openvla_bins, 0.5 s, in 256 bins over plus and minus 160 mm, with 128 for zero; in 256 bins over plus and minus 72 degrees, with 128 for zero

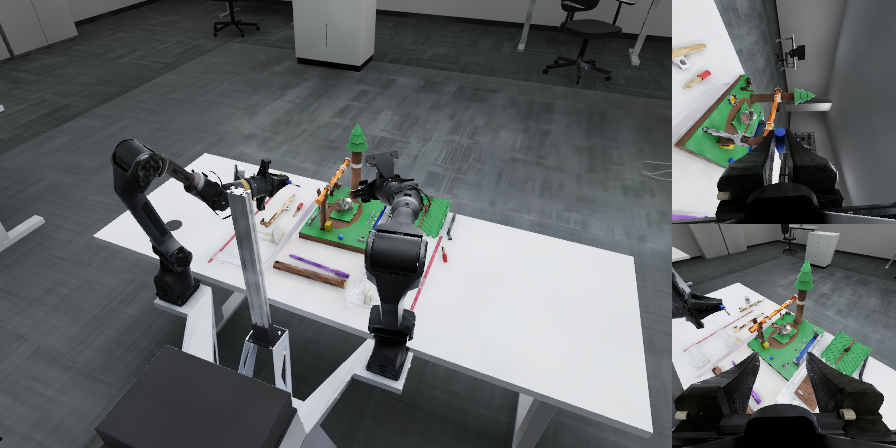R 97 -95 1156, -27 -9 96, 95 -21 24, 60. L -157 -129 1306, 71 -26 66, 20 -82 -54, 12. Camera 926, -1 -78 -62

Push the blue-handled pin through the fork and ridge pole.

128 128 128 128 128 128 153 150 146 166 119 123 119 0
